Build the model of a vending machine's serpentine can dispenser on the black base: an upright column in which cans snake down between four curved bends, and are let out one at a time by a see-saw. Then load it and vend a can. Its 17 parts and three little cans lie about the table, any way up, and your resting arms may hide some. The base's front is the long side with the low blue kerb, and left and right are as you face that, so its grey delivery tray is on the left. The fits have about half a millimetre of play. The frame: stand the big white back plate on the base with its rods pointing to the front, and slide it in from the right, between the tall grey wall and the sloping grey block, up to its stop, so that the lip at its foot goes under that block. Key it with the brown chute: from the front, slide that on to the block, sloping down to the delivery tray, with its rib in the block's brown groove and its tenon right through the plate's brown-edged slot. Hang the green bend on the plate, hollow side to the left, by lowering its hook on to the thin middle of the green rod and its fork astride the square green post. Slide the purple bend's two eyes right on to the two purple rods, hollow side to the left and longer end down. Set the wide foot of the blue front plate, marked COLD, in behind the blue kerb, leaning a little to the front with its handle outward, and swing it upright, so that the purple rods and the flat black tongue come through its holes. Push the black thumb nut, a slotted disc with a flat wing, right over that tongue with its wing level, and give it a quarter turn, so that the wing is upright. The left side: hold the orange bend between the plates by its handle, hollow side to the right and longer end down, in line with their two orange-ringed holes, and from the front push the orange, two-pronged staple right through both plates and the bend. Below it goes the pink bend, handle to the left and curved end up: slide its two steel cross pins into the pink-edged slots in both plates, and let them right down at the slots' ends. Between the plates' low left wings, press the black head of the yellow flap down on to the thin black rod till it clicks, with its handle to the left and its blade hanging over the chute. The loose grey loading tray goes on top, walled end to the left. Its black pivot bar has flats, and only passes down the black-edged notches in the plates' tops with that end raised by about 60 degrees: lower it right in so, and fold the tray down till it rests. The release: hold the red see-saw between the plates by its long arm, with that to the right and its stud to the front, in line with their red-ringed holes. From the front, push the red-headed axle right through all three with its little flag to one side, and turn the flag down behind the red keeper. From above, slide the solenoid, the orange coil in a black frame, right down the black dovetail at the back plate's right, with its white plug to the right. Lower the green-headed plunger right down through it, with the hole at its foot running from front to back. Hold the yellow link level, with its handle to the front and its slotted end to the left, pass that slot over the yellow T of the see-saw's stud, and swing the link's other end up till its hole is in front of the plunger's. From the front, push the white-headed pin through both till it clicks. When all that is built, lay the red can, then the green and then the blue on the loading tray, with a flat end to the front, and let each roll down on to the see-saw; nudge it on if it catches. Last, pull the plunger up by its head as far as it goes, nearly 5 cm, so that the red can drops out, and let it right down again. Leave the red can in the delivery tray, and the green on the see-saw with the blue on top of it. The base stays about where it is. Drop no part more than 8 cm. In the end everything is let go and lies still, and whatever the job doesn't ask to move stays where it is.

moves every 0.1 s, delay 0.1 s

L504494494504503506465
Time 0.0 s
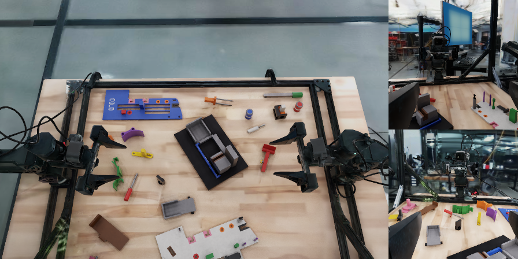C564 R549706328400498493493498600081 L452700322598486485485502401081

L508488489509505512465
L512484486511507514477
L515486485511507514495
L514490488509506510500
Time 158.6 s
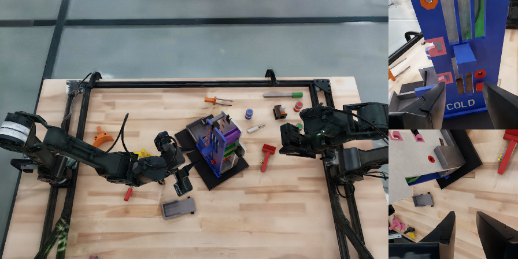C564 R561710329441581500581559495019 L501726337584536542539515409034

L497510504504506510500
L496509503504506509500
L495510504504507510500
L496510504503507509500
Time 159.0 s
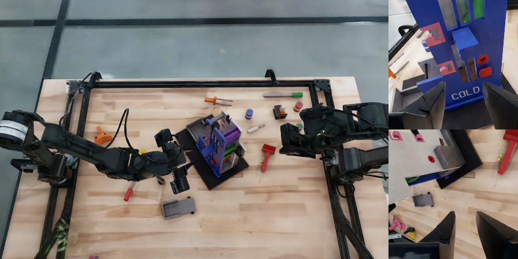C564 R561710329441581500581559495019 L499730339581545537528524407034

L495510503503507509500
L493510503503508510500
L494510502502507510500
L493509501502507509500
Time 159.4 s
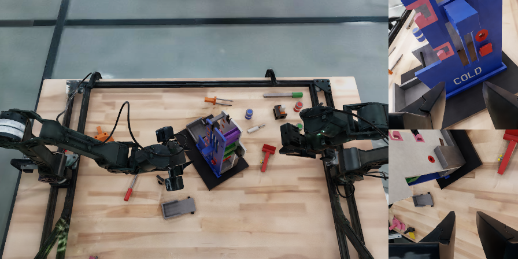C564 R561710329441581500581559495019 L496735340578555530514531406034

L491509502501508509500
L491510502501508509500
L490510501501509509500
L489509501501509509500
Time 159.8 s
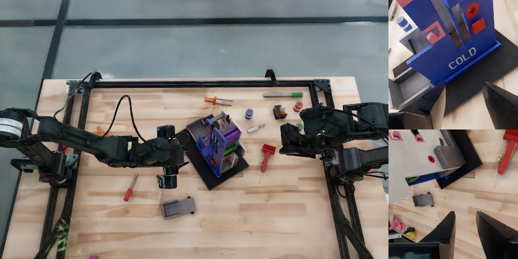C564 R561710329441581500581559495019 L493739340573565522500533406034

L489509502501508509500
L488509500500509509500
L488507500499509509500
L487507499499509509500
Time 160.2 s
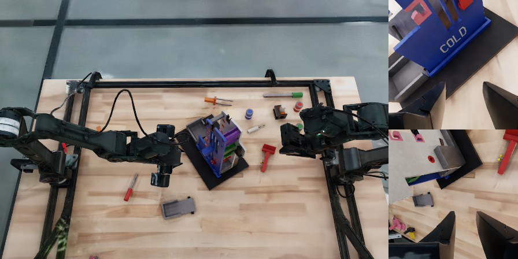C564 R561710329441581500581559495019 L488742340566574514484532406034

L492505499500506505500
L492504499499506504500
L489505498498507506500
L486505497497509507500
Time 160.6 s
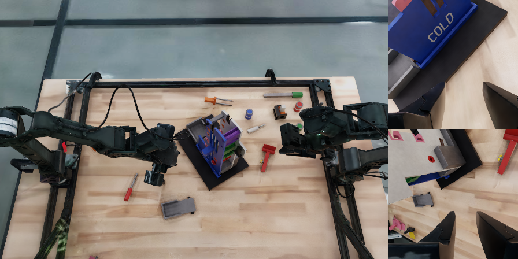C564 R561710329441581500581559495019 L483745340561579506473528408034

L490503498499507505500
L490503499498506504500
L488502497497507505500
L485503497496508506500
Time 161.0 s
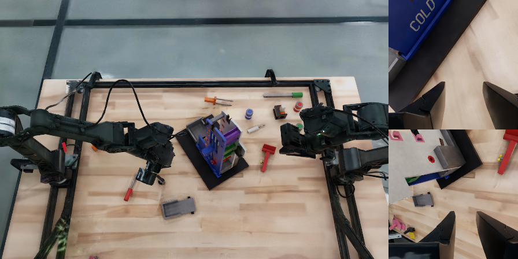C564 R561710329441581500581559495019 L479746339555584498462523410034

L488503496497508505500
L488501496497507504500
L488500496496507503500
L487500495496507503500
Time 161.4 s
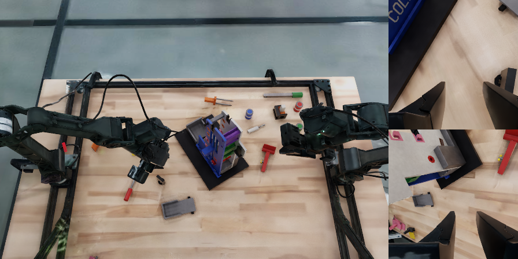C564 R561710329441581500581559495019 L473747337548587488451515414034

L488501496496507504500
L491500497497505503500
L493499497497504501500
L493499496497504501500
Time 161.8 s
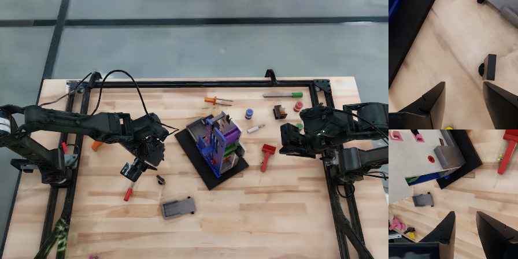C564 R561710329441581500581559495019 L469747335544588480444509418034

L492499496497504502500
L492498497497504502500
L494498497497503501500
L495498498498503500500
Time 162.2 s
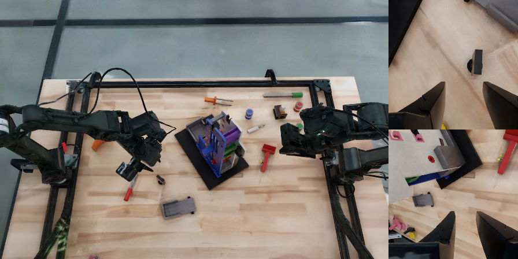C564 R561710329441581500581559495019 L466747333540588474440504420034

L495499498498502500500
L494500498498503501500
L495499498498503501500
L497499499
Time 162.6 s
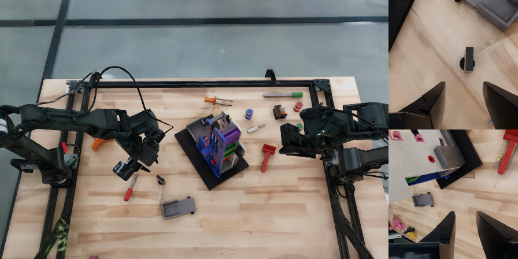C564 R561710329441581500581559495019 L464746332539587470437501422034

L499501498
L500503497499501500500
L500504497
L500504497499501501500
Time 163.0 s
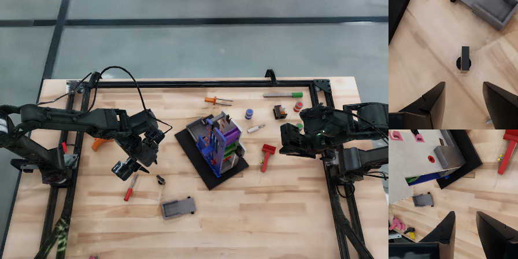C564 R561710329441581500581559495019 L463747332538587468436500423034

L499505497
L500504497499501500500
L499505497498502500500
L499503498
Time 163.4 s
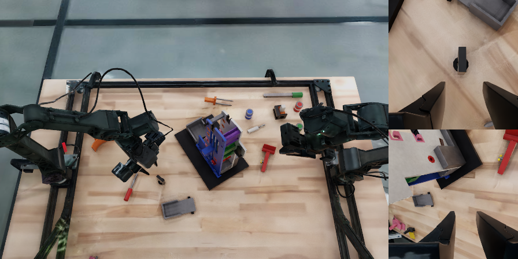C564 R561710329441581500581559495019 L463748330537586466435499424034

hold
hold
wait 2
L502505498
L504509497
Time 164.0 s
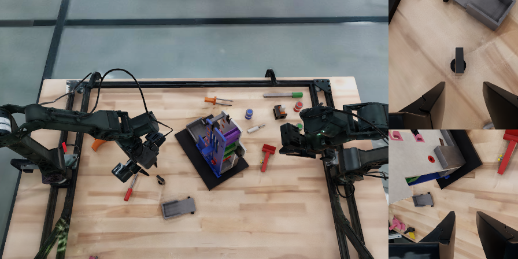C564 R561710329441581500581559495019 L463749330537586465434498425034

L506509497
L505508497
L504507497
L504507497
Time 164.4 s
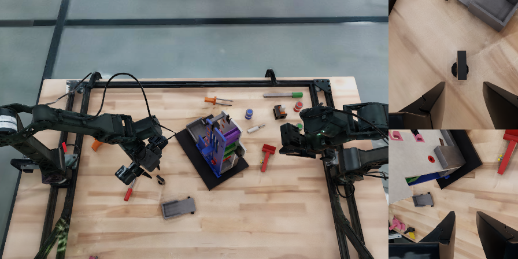C564 R561710329441581500581559495019 L465752329537586465434498425034

L503507497
L503505498
L503505498
L503505498
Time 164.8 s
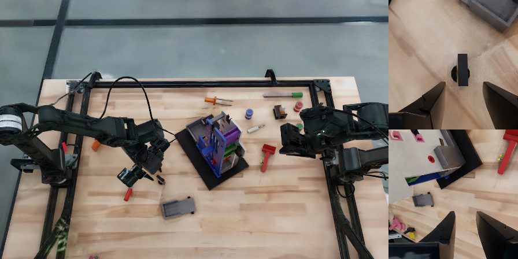C564 R561710329441581500581559495019 L466755328537586465434498425034

L502504498
L502504498500501500500
L502504499
L502503499
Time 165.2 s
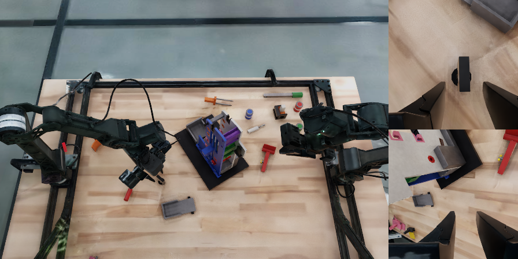C564 R561710329441581500581559495019 L467757327537586465434498425034

L503503498
L503504498
L502504498
L502504499
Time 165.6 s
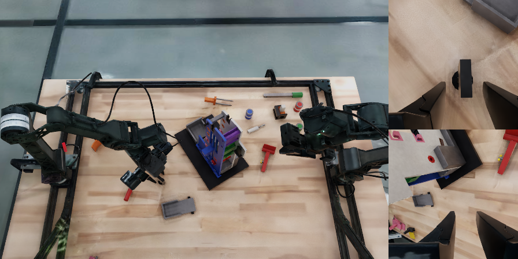C564 R561710329441581500581559495019 L468758327537586465433498426034

L503504499
L502503499
L501501499500501499466
L501500500500500499466
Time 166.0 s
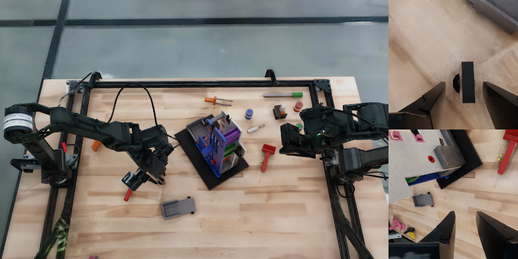C564 R561710329441581500581559495019 L468760326537586465433498426028

L501499500501500500479
L500500500500500500492
L500500500500500500492
L500500500500500500492
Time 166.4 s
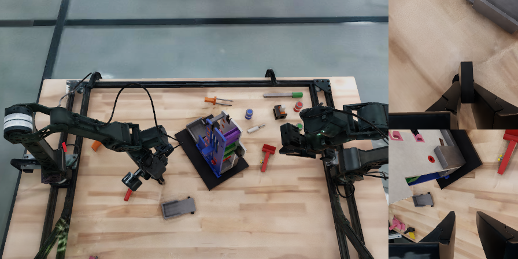C564 R561710329441581500581559495019 L468760326537586465433498426009

hold
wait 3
L500492500
L500484499
L503476501502501497492
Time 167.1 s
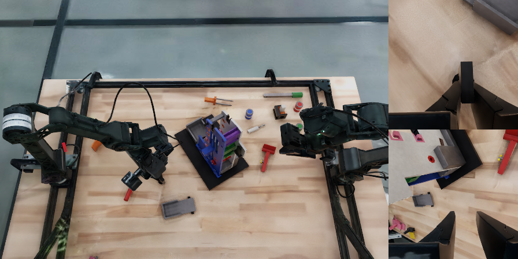C564 R561710329441581500581559495019 L468758326537586465433498426009

L507472503503502494492
L513476506505504490492
L519481508507505486492
L520483508509506484492
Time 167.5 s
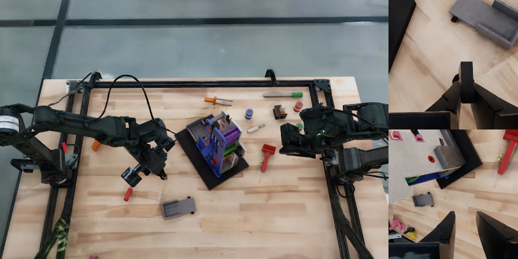C564 R561710329441581500581559495019 L473748328544584467431508428009

L520482508510505484492
L518481508510505484492
L518480508509504484492
L517479508509504485492
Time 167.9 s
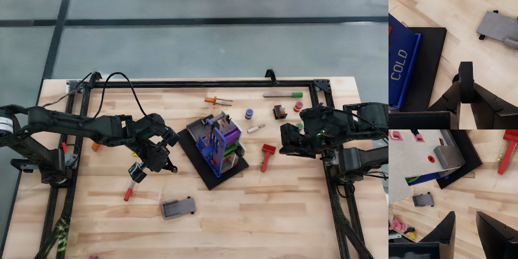C564 R561710329441581500581559495019 L481741331560576474430533436009

L516478508510504485492
L515477508511504485492
L514477508511503485492
L514476508511503485492
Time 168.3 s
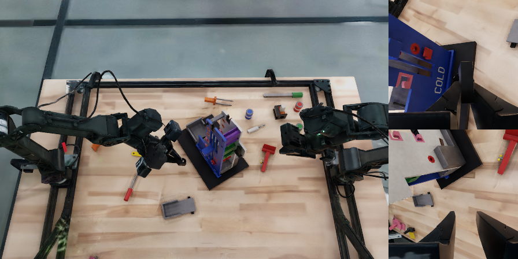C564 R561710329441581500581559495019 L488732334573565480436555447009

L513475507511503485492
L511475507511502485492
L511475507512502485492
L510475506512501485492
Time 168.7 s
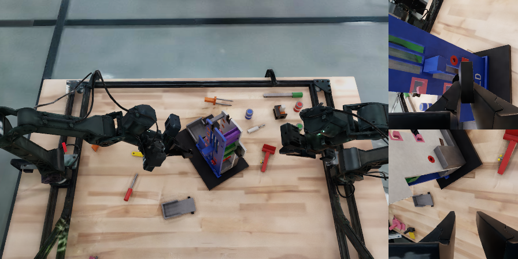C564 R561710329441581500581559495019 L494722338585551486448575459009

L509474505512501485492
L507475505512501486492
L507474505512500486492
L505475505512500485492
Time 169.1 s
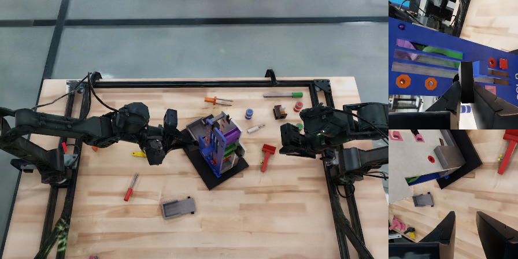C564 R561710329441581500581559495019 L498711340593535492464590474009

L504475504512499485492
L503474503512499486492
L501474503512499486492
L500478503511498487492
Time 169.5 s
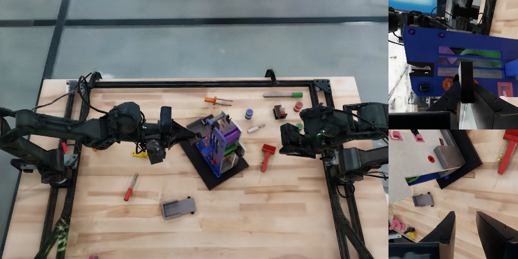C564 R561710329441581500581559495019 L500700342599517497483598490009

L499480503510498489492
L499490501505499494492
L500497500
hold
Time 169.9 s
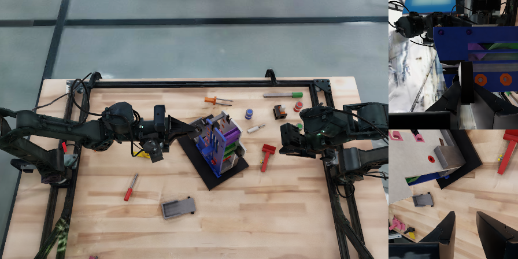C564 R561710329441581500581559495019 L500693343600504500496600501009

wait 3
L501500501500499500492
L503499502
L504498502500498500492
L504498503
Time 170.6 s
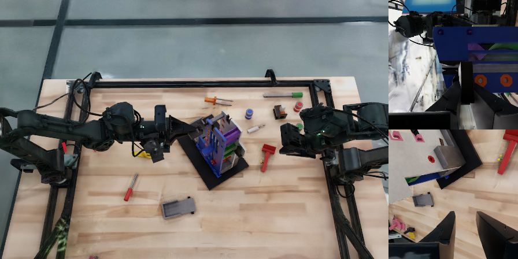C564 R561710329441581500581559495019 L501693343600504501496600501009

L504499503500497500492
L504498503
L504499502
L504500502
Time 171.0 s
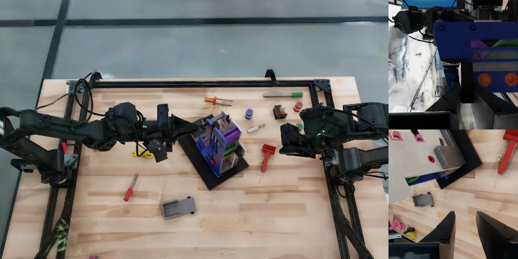C564 R561710329441581500581559495019 L503693344600504504496600501009

L504500502
L504500503
L504500503
L504500503
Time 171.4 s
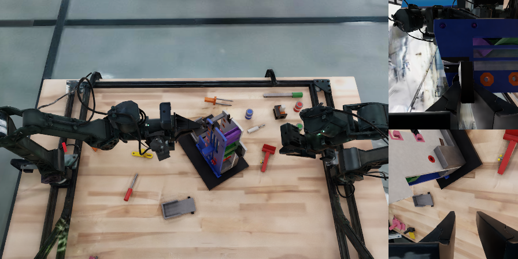C564 R561710329441581500581559495019 L504692345600504504496600501009

L504501503
L504501502
L504501502
L504501503
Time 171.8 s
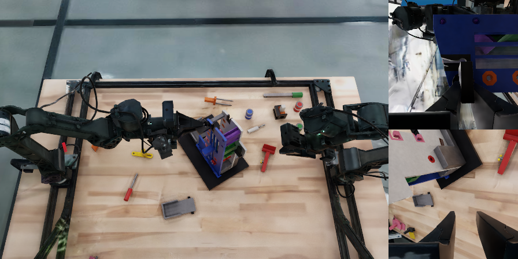C564 R561710329441581500581559495019 L506692346600504504496600501009

L502500501
L500500500
hold
hold
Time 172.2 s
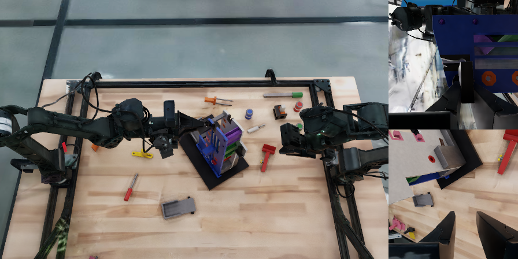C564 R561710329441581500581559495019 L506692346600504503496600501009

hold
L501500501507499504492
L500499501513499507492
L500499501516499509492
L500500501516499510492
L500500501516499510492
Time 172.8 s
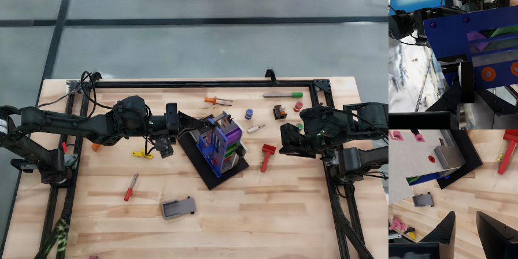C564 R561710329441581500581559495019 L506692346599513505487598517009

L500500500517499510492
L500500501516499509492
L500501501516499509492
L500501500516499510492
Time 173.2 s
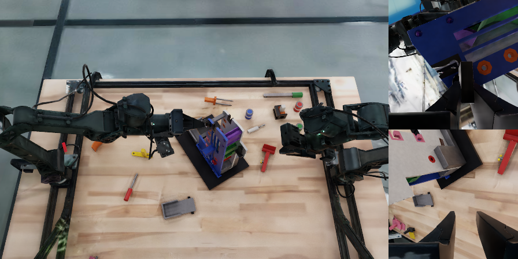C564 R561710329441581500581559495019 L506692346597524509474589538009

L500501501516499510492
L500500501516499510492
L500501500516499510492
L500501500516499510492
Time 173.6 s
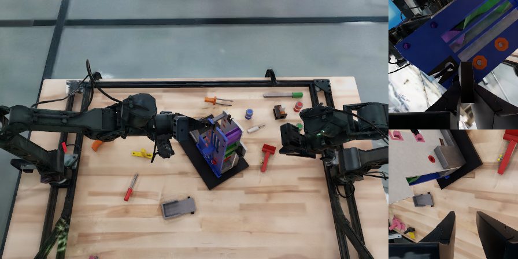C564 R561710329441581500581559495019 L506692346593534516463574556009

L500501501516499509492
L500501501516499509492
L500500501517499510492
L500500500517499510492
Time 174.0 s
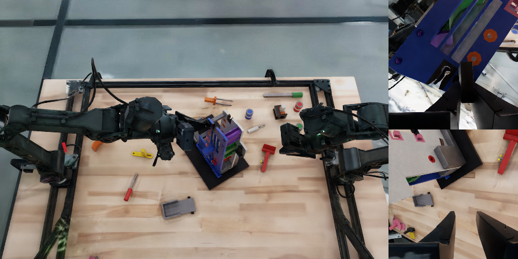C564 R561710329441581500581559495019 L506692346588541524455554571009

L500501500516499510492
L500501500516499510492
L500501500516499510492
L500501501516499510492
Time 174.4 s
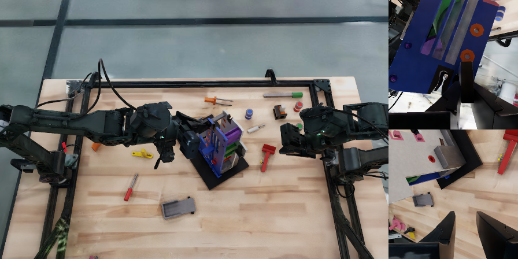C564 R561710329441581500581559495019 L506692346581546535449530580009

L500501501516499510492
L500501500516499509492
L500501501516499510492
L499501501510500506492
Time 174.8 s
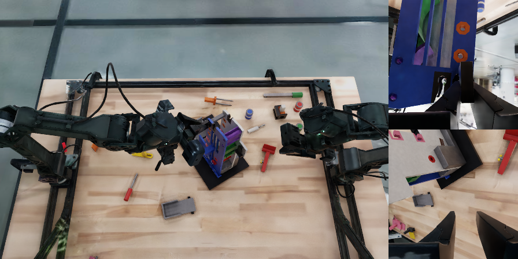C564 R561710329441581500581559495019 L506692346575548545446505584009

L500501501504500502492
hold
hold
hold
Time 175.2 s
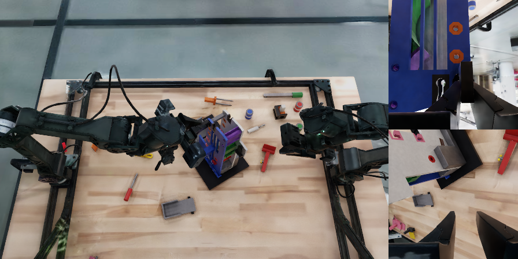C564 R561710329441581500581559495019 L506692346574548548447497584009

L500501500500500500517
L500501500500500500517
L500500500500500500514
hold
hold
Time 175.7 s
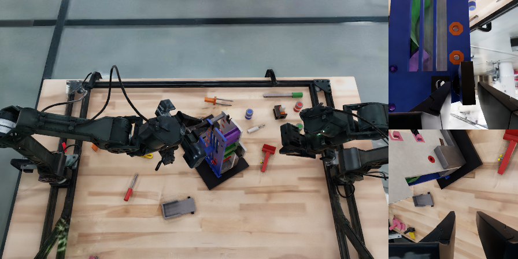C564 R561710329441581500581559495019 L506693346573548548446497584024

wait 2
L495498497
L490494495
L489494493
L485490497498497500500
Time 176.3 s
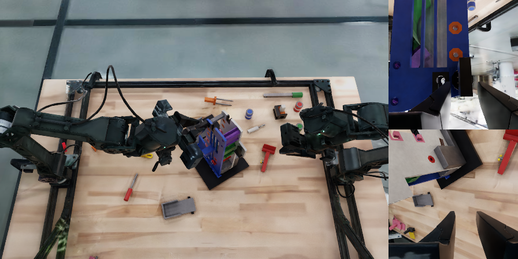C564 R561710329441581500581559495019 L504691345574548548447497584024

L480485501497494500500
L486490508497494500513
L494498512497495500513
L498503515497495501508
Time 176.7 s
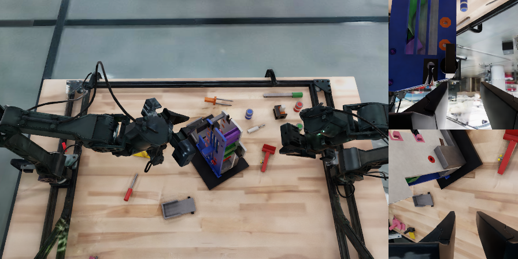C564 R561710329441581500581559495019 L498687346570549551441500581033

L499502515498495501500
L499503515498495501500
L499503515497495501500
L499503515497495501500
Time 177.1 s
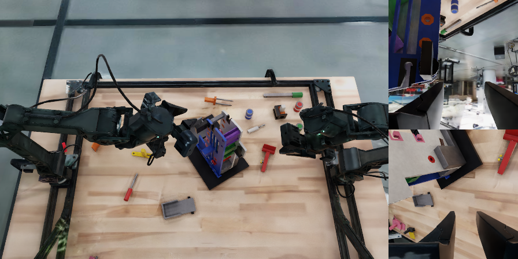C564 R561710329441581500581559495019 L498688352566552554435502576037

L499502509498497501500
L498503508499498501500
L497505511498497502500
L496507514498496502500
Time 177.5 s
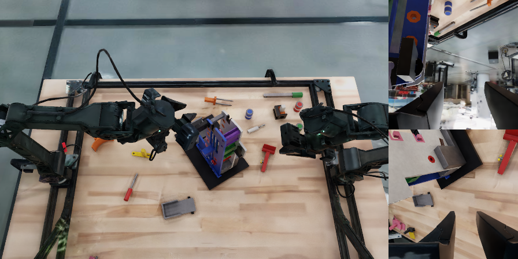C564 R561710329441581500581559495019 L497689357563554556432504573037

L496507514498496502500
L496507513497496502500
L496506513497496502500
L496507513497496502500
